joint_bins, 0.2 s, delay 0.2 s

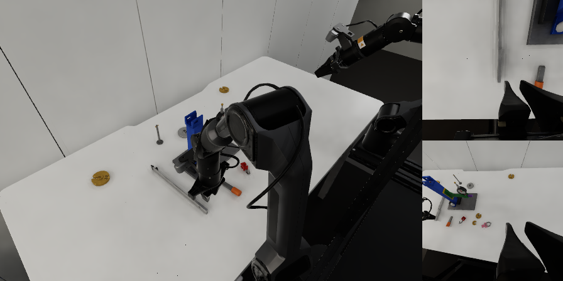R joints 12 45 -41 0 49 6, 229 -256 281, 64 14 -76, 11 -99 -9, 27. L joints -18 103 -46 -2 35 -17, 268 214 62, 2 0 -100, 3 -100 0, 25. Camera -30 517 686, 50 -52 -69, -72 -69 0

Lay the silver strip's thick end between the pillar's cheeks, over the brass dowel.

128 128 128 128 128 128 72 132 131 129 128 125 132 67
